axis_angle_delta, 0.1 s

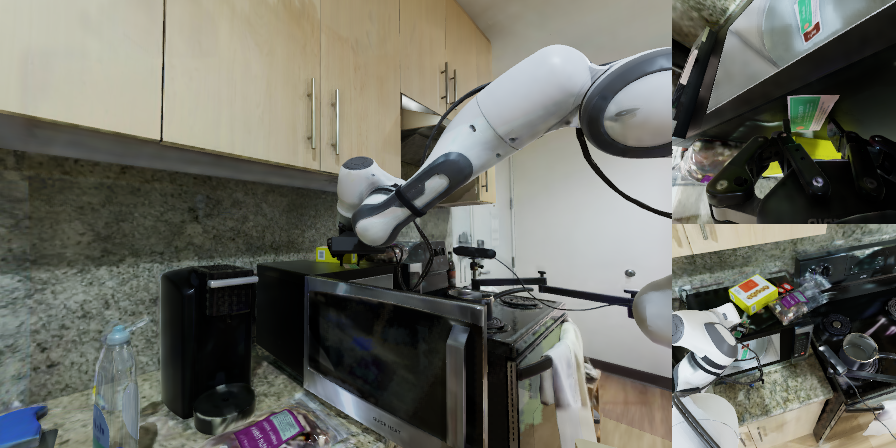R 679 -213 267, 35 -60 -72, 87 49 1, 47. Camera 327 539 353, 47 -88 4, -88 -47 0

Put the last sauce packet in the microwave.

position: -0.4 0.0 -0.2; rotation: 0.29 0.80 -0.52 0.9; gripper: 2.4
